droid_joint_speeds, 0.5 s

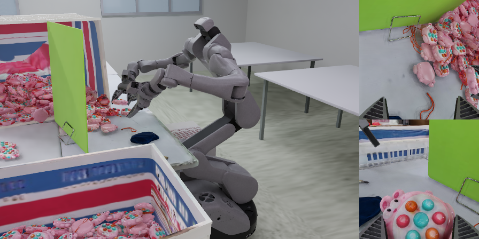R joints -88 -61 31 -113 44 -12 57, 439 -221 151, 44 80 -41, 88 -47 3, 85. L joints 37 79 6 -122 -141 55 21, 445 81 211, 31 -74 -60, -34 -67 66, 87. Base. Camera 793 1738 760, -33 -88 -34, -94 35 0

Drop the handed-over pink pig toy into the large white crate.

[0.22, 0.41, -0.67, -0.22, -0.13, 0.43, -0.48, 0.63, -0.64, -0.60, 0.68, 0.02, -0.08, 0.00, 0.43, 0.27, 0.000, 0.000, 0.000]
